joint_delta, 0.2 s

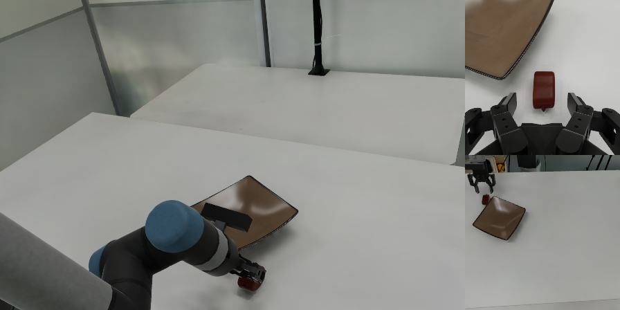R joints -227 -76 137 -170 -67 -48, 484 -181 69, 50 5 -87, 8 -100 -1, 66. Camera 54 -594 722, 63 56 -53, 59 -80 -15

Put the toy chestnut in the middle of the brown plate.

R510538494459492523499
